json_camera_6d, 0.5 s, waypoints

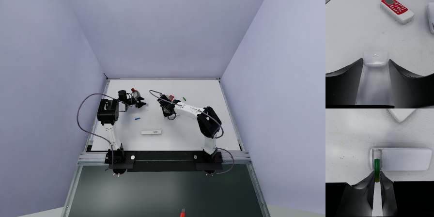R 31 45 1024, -14 5 99, 96 -25 15, 9. L -159 -64 1092, 88 -24 40, 42 79 -44, 48. Camera 957, 1 -52 -85
{"right": {"position": [0.031, 0.045, 1.024], "rotation": [-0.259, -0.966, 0.017, 0.956, -0.254, 0.147], "gripper": 0.009}, "left": {"position": [-0.159, -0.064, 1.092], "rotation": [0.210, -0.558, -0.803, 0.421, 0.793, -0.441], "gripper": 0.048}}

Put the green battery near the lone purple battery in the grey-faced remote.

{"right": {"position": [0.034, 0.048, 1.028], "rotation": [-0.240, -0.971, 0.005, 0.959, -0.236, 0.157], "gripper": 0.000}, "left": {"position": [-0.159, -0.064, 1.092], "rotation": [0.210, -0.555, -0.805, 0.407, 0.798, -0.444], "gripper": 0.043}}
